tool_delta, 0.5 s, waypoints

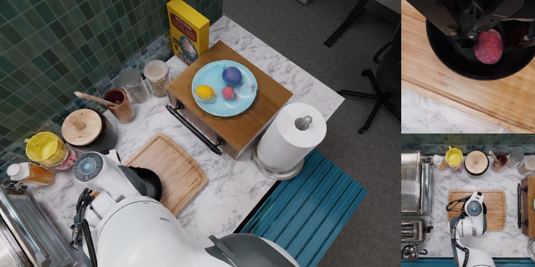R -255 882 102, -1 100 -2, -39 -2 -92, 45. Camera 943, 0 93 35, 100 0 0

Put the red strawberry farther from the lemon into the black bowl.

R492490500503501502460
